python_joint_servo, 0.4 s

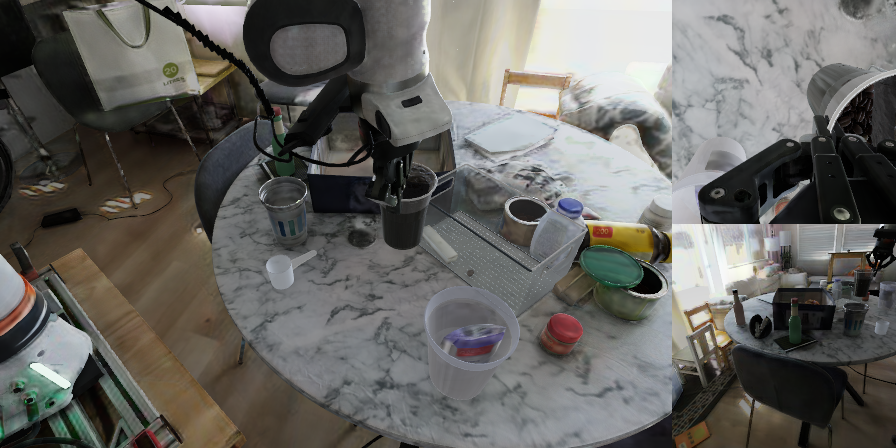R joints -17 7 -19 -124 11 136 29, 479 -324 207, 13 2 -99, 95 28 13, 5. Camera 115 -583 577, 51 54 -67, 68 -73 -7
arm.servo_j([-0.295, 0.114, -0.333, -2.160, 0.200, 2.369, 0.508])
arm.gripper.move(0.005)

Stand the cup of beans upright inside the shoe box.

arm.servo_j([-0.153, 0.043, -0.246, -2.166, 0.102, 2.326, 0.995])
arm.gripper.move(0.000)
